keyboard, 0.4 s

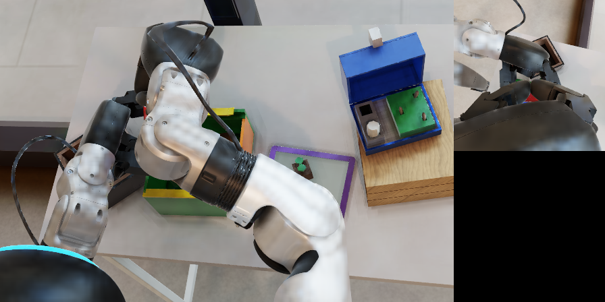R -242 632 384, -65 76 -8, -12 1 99, 0, tips -18 87 123, -17 91 119, -51 43 53. L -243 735 383, 81 57 13, -11 -6 99, 19, tips 19 69 125, 15 90 124, 47 33 51. Camera 854, -20 88 42, 97 23 0

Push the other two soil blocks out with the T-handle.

R> f4 w2 L> x19
